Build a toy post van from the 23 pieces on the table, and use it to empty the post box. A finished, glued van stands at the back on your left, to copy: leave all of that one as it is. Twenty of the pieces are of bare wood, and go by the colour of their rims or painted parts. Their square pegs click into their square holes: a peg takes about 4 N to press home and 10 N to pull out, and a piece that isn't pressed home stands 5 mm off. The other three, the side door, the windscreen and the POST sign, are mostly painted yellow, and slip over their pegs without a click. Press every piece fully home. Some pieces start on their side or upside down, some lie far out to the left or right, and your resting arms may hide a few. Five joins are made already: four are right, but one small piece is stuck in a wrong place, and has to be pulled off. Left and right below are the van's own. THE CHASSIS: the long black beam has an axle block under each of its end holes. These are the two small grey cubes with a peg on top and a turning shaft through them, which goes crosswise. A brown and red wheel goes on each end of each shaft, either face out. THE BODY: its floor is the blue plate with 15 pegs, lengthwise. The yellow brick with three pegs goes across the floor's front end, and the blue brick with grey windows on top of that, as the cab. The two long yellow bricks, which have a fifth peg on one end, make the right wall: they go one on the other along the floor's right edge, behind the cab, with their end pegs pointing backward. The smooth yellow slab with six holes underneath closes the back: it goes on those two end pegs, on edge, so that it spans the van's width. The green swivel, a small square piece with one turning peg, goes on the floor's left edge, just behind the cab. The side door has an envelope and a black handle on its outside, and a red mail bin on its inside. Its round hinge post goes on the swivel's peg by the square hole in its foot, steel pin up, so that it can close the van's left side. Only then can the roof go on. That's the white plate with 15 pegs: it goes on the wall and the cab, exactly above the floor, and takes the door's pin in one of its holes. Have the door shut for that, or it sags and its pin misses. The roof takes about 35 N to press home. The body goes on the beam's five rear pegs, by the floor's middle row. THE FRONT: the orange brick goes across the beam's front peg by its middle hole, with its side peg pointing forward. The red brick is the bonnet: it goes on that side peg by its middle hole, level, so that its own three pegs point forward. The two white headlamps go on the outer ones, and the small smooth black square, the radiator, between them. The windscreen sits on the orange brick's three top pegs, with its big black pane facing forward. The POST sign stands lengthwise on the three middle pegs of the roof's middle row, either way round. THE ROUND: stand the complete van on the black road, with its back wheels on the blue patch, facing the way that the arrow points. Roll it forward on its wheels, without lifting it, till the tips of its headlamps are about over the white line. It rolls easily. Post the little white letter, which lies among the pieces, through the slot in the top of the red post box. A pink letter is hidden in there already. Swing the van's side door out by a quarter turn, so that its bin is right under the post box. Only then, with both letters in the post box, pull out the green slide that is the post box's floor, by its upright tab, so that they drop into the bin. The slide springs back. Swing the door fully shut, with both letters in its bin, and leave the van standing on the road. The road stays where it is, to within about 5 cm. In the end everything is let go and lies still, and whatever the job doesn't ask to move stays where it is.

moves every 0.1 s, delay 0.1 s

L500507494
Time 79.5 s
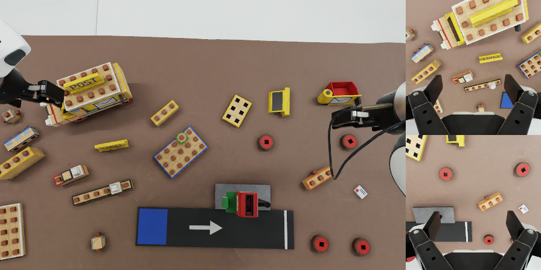C581 R585643278497600500600503496087e602580159 L412647290500600497600500501088e403586172

L500513487
L500523477499499500500
L500529468499497499500
L500524467500497499500
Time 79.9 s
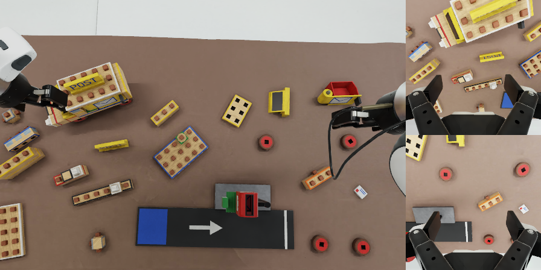C581 R585643278497600500600503496087e602580159 L412653287499600495600501501088e403585171

L500524462500495499500
L501524459499494498500
L501527458499493498500
L501529457498492498500
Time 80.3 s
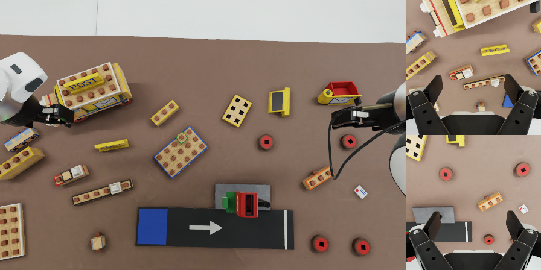C581 R585643278497600500600503496087e602580159 L412662279499600491600501503088e403583166

L500531457498491498500
L500530457498491497500
L500530458498491497500
L500530458498491498500
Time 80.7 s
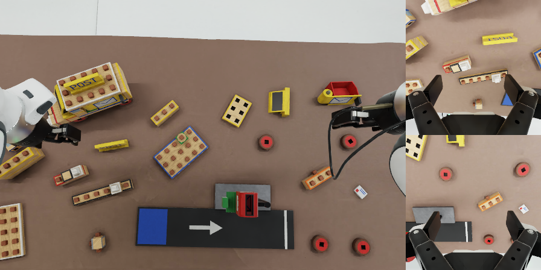C581 R585643278497600500600503496087e602580159 L412673267501599486600500510088e403581160

L500529459498490498500
L500529459498490498500
L500529459498490498500
L500528460498491498500
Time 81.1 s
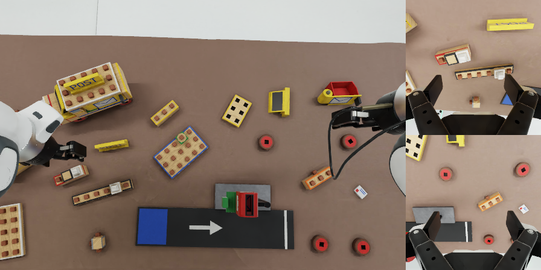C581 R585643278497600500600503496087e602580159 L412683258503598481599500516088e402580156

L500529460498491499500
L500529461499491499500
L500529462499492499500
L501529464500492499500
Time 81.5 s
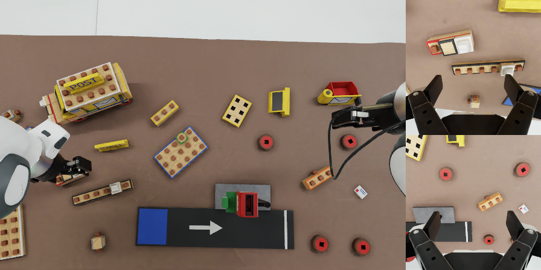C581 R585643278497600500600503496087e602580159 L412693247505597476598501522088e402580153

L501526468500493499500
L501522472501494499500
L501514479501495499500
L501511484502495499500
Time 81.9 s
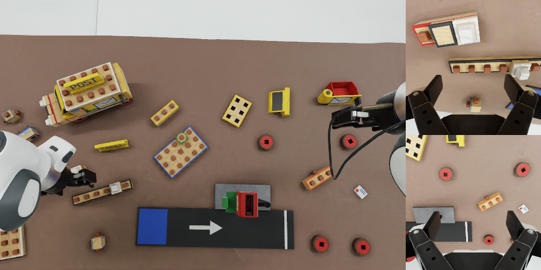C581 R585643278497600500600503496087e602580159 L412703239506596473597501525088e402579152

L501508488503496499500
L501507490503496499500
L502506491503496499500
L502503493503497500500
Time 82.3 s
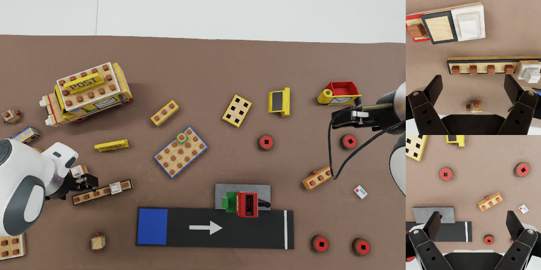C581 R585643278497600500600503496087e602580159 L412708236506596473596501527088e402579152

L502503494502497500500
L502503495502497500500
L503505495502497500500
L503506496503497500500
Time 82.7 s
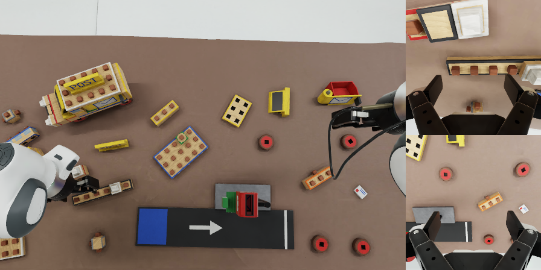C581 R585643278497600500600503496087e602580159 L412710234506596473596501527088e402579152

L503504497502497500500
L503501498502497499500
L504499499502497499500
L504499500502498499500
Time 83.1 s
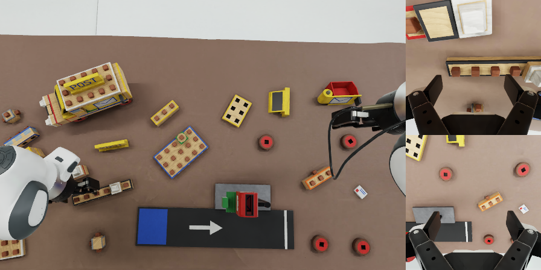C581 R585643278497600500600503496087e602580159 L412711234506596474596501527088e402579152

L503499500502498500500
L503499499
L502498498
L502497498
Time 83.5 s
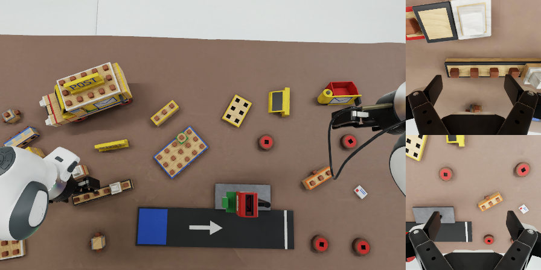C581 R585643278497600500600503496087e602580159 L412712234507596475596500529088e402579152

L502497498
L501497499
L500498499
hold
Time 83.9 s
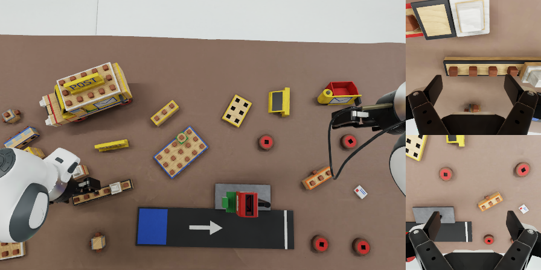C581 R585643278497600500600503496087e602580159 L413711234507597476596500529088e402579151

hold
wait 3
L500503500
L500505500
L501508499
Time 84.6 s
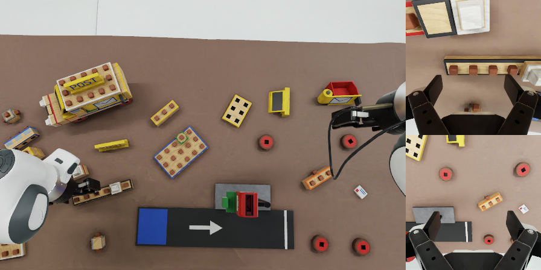C581 R585643278497600500600503496087e602580159 L413711233507597476596500529088e402579151

L501510498
L501509499
L502510499
L502511500
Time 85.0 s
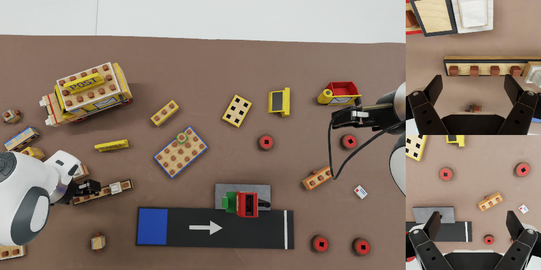C581 R585643278497600500600503496087e602580159 L412713232507597476596500529088e402579151

L502512500
L502513500
L503514501
L503512502
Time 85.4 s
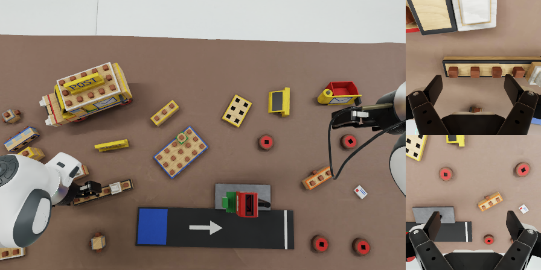C581 R585643278497600500600503496087e602580159 L412714231507597477596500529088e402579151

L503510503
L502509504
L502508504
L502507504
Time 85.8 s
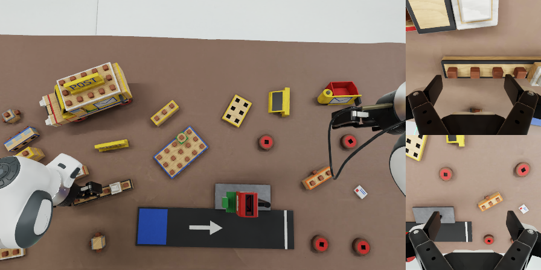C581 R585643278497600500600503496087e602580159 L413716231507597477596500529088e402579151

L502505504
L501502505
L501500504
L500498502
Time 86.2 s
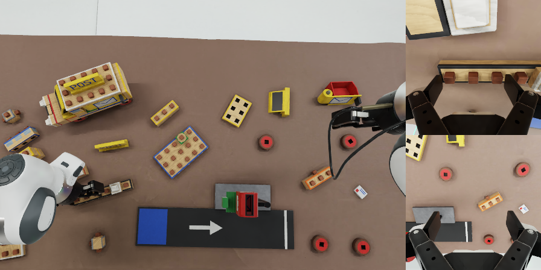C581 R585643278497600500600503496087e602580159 L413717232507597476596501529088e403580154

L500498500
L499498499
L499498498
L499498498
L499498498
L499498498
L499498498
L499498498
L499498498
L499498498
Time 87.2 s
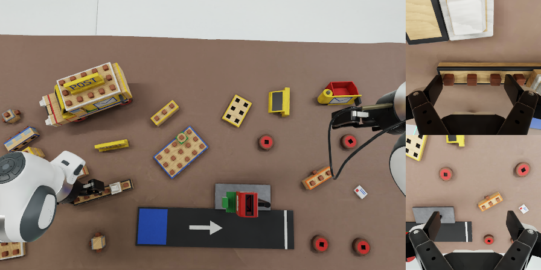C581 R585643278497600500600503496087e602580159 L413717232507597475596501529088e403580154

L499498499
L499498499
L499498499
L499498499
L499498499
L499498499
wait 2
L499500499500500500460
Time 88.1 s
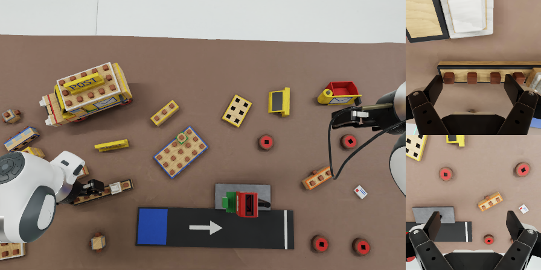C581 R585643278497600500600503496087e602580159 L413717232507597475596500529088e403580154

L499501499500500500460
L499501499500500500460
L500501499500500500460
L500501499500500500460
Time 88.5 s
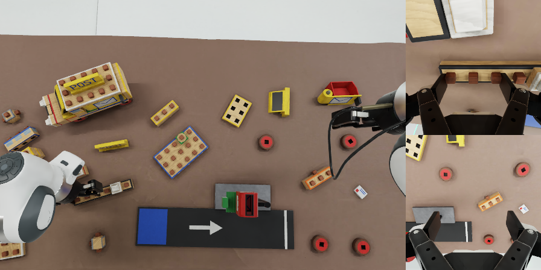C581 R585643278497600500600503496087e602580159 L413717232507597475596500529077e402580154

L500501499500500500460
hold
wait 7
R491504498500500500474
R482507496500500500474
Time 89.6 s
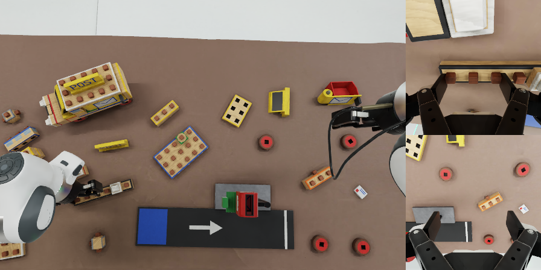C581 R585643278497600500600503496086e602580159 L413717232507597475596500529077e402580154

R469512492500497501475
R460516490500495501490
R460516490500495502500
R459517489500493503500
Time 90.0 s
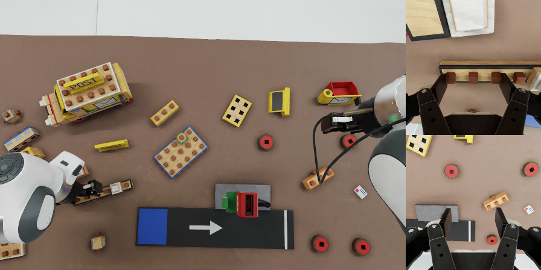C581 R575647275497600499600503501061e600580158 L413717232507597475596500529077e402580154

R458517489501491504500
R455517488501488505500
R467513491501490504500
R467512490500489505500
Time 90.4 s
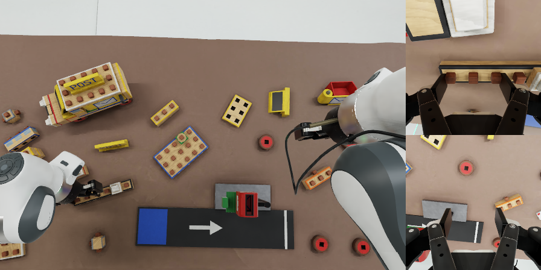C581 R565651273496600499600504509060e599580158 L413717232507597475596500529077e402580154

R465513490500487506500
R460515489500484506500
R455518488501482507500
R453519488501481507500
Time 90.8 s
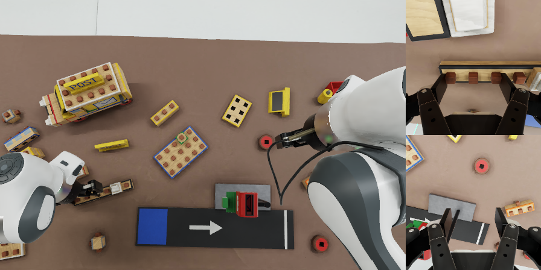C581 R555655270492600498597508522060e598580158 L413717232507597475596500529077e402580154

R458518490501483507500
R459517491501482507500
R457517491501481507500
R463515492501483506500
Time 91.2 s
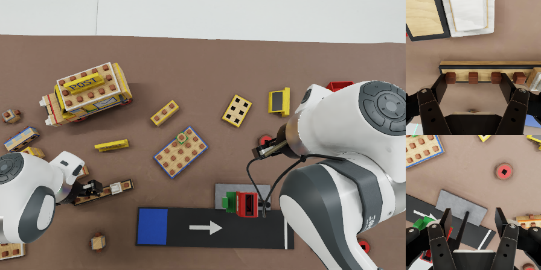C581 R541660266487599497590513541060e596580159 L413717232507597475596500529077e402580154

R461516491501482507500
R458517491502481508500
R465514493502484507500
R463515492502483507500
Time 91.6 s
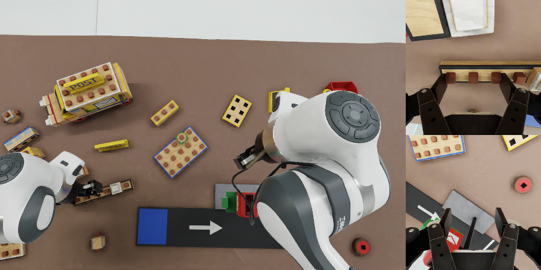C581 R531664264483598495582517555060e594581160 L413717232507597475596500529077e402580154

R460516491502481508500
R466513492502484507500
R463514492502483507500
R460515491503481508500
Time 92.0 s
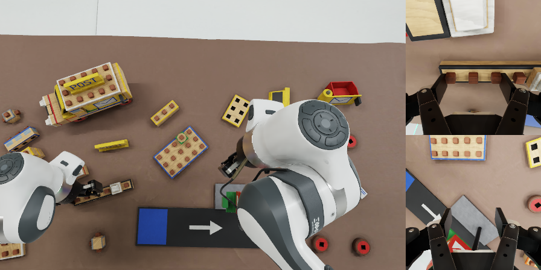C581 R520669261479598494569520570060e592582162 L413717232507597475596500529077e402580154

R466512493502484507500
R464514492503483508500
R461515491503481508500
R467513493503484507500
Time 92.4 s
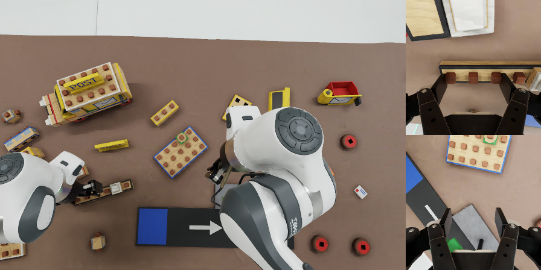C581 R510673258474596492554521582060e590583165 L413717232507597475596500529077e402580154

R463514492503484508500
R459515492504482509500
R465512493503485508500
R462514492504484507500
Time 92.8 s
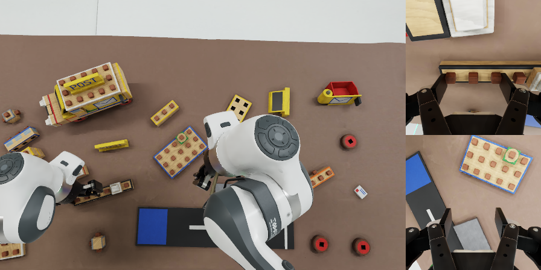C581 R500677256470595491538521590060e588584167 L413717232507597475596500529077e402580154

R459515492504482508500
R463512493504485508500
R459513493504484508500
R457513494504483509500
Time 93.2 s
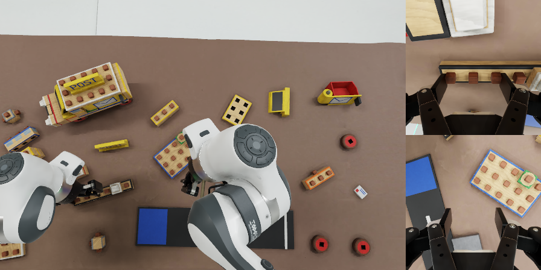C581 R492681253467594490524518595060e586586170 L413717232507597475596500529077e402580154

R459511495504485508500
R456512495504485509500
R453514494504484509500
R455513494504484508500
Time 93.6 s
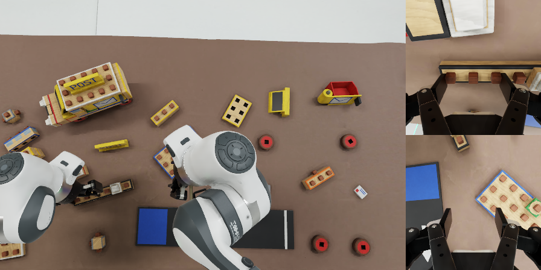C581 R481686250463592489508515599060e583588174 L413717232507597475596500529077e402580154

R452514494504485508500
R451515494505485509500
R449516494505485509500
R449518493505485508500
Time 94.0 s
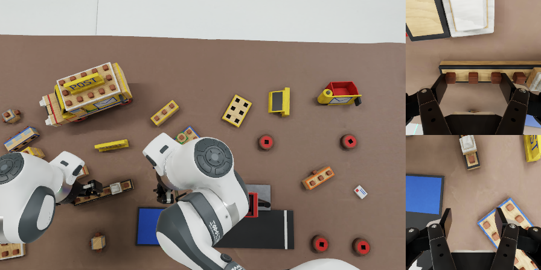C581 R467691246458590487490509599060e578593179 L413717232507597475596500529077e402580154

R449519494505486507500
R449520495505487507500
R462515499504490505500
R466515500504492504500
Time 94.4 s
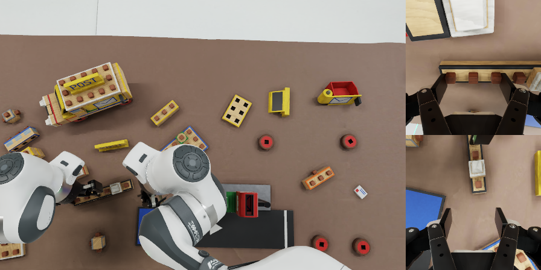C581 R456696243454588485479505598060e574598183 L413717232507597475596500529077e402580154

R470514501504494503500
R471513501504495503500
R472512500503495502500
R477510501503496502500
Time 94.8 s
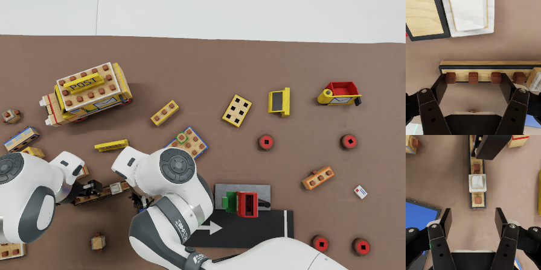C581 R448701241453587485473502596060e569603186 L413717232507597475596500529077e402580154

R481510502502497502500
R485509503502498501500
R487509503502498501500
R488508504
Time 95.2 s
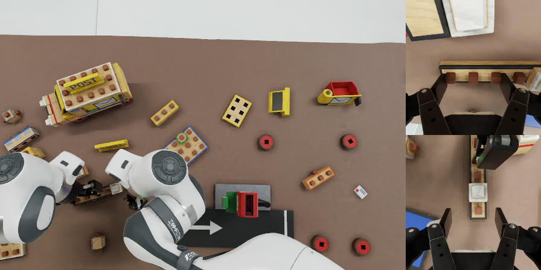C581 R444703240452586484472502596060e567606188 L413717232507597475596500529077e402580154

R488508504
R488509503
R489508503
R490506504
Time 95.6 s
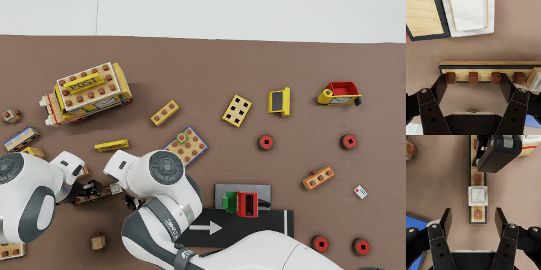C581 R443705240452586484471502596060e566607189 L413717232507597475596500529077e402580154

R492503505
R494502505
R495501505
R495501505
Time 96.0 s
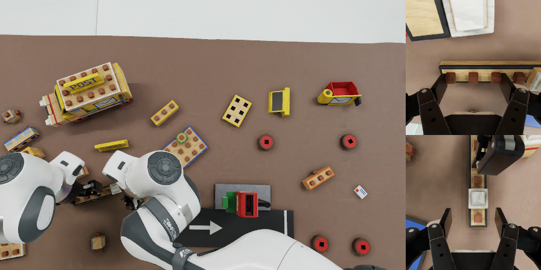C581 R442706240452586484471502596060e565608189 L413717232507597475596500529077e402580154

R495501504
R496502503
R498502502
hold
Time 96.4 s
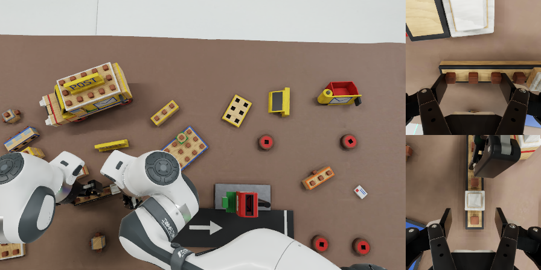C581 R440706241452586485470500595060e564609189 L413717232507597475596500529077e402580154

hold
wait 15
R497505498
R494510498501501499500
R492513497
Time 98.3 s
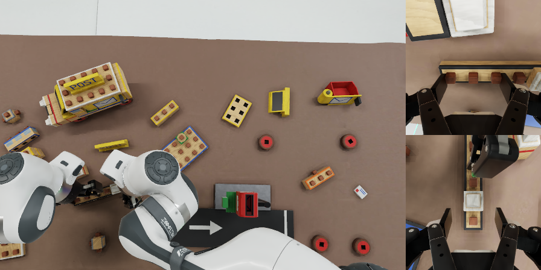C581 R440707241452586485470500596060e564610189 L413717232507597475596500529077e402580154

R490516498
R490517499
R490517501
R491515502
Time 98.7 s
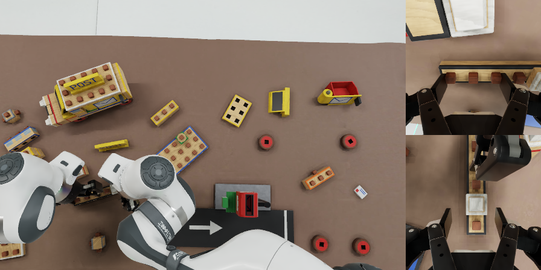C581 R439709239453587486471500596060e563611189 L413717232507597475596500529077e402580154

R490513503
R489512503
R488511504
R490509504
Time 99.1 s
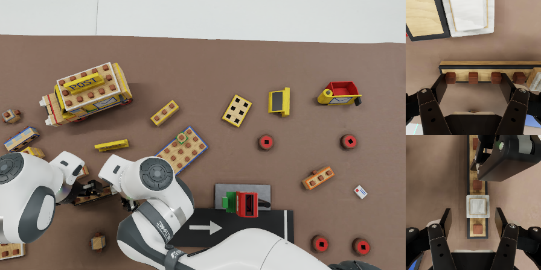C581 R438712239453587486471500596060e561612190 L413717232507597475596500529077e402580154

R491508504
R492506504
R493505504
R493504504
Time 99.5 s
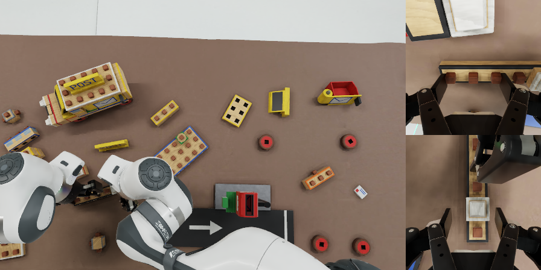C581 R437713239453587486471500596060e561613190 L413717232507597475596500529077e402580154

R493505504
R494505504
R495504503
R497502502
